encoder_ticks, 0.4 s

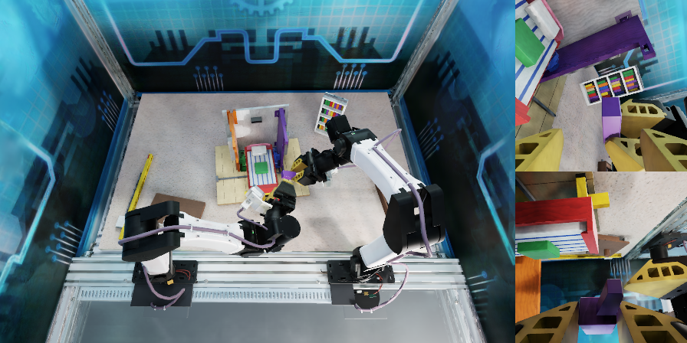R joints 14 89 67 -57 -51 108, 256 -102 177, -8 79 -61, -100 -6 5, 21. L joints -81 99 50 25 -70 -91, 214 -58 183, 97 -17 -15, 7 -40 91, 50. Camera -152 -7 942, 48 2 -88, 0 -100 -2
2212,3058,2809,1398,1465,3279,21,1125,3178,2616,2328,1256,1014,50

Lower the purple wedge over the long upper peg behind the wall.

2212,3058,2809,1398,1465,3278,0,1164,3198,2638,2374,1311,1045,50
